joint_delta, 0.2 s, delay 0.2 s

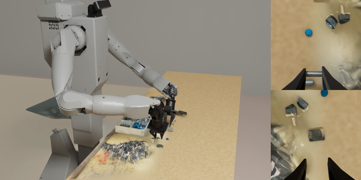R joints -33 -46 41 83 15 -20 80, 601 -275 83, -1 32 -95, 100 -2 -1, 32. L joints 40 22 -59 -78 0 38 56, 599 -67 57, 4 -53 -85, -100 -9 1, 24. Camera 973 -1651 874, -33 88 -34, 94 35 0

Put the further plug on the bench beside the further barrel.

R500500500500500500500501 L504464493550491476479492
